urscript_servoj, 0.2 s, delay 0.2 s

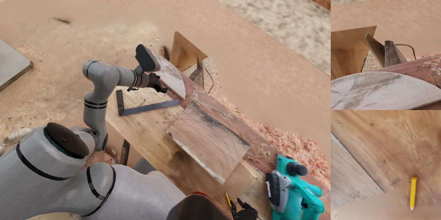R joints -26 112 -73 -124 -120 -99 292, 173 -236 80, 28 42 -86, -84 55 0, 26. L joints 0 -119 56 118 141 96 -149, 336 323 124, 56 -16 -81, -27 -96 0, 64. Camera 126 122 721, 21 17 -96, 68 -74 2
servoj([-0.4492, 1.9542, -1.2794, -2.1662, -2.0877, -1.7333, 5.1011]) # right
rq_move(151) # right
servoj([-0.0023, -2.0688, 0.9828, 2.0517, 2.4606, 1.6797, -2.5985]) # left
rq_move(0) # left

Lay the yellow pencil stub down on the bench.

servoj([-0.4685, 1.9567, -1.2833, -2.1225, -2.0870, -1.7046, 5.0469]) # right
rq_move(153) # right
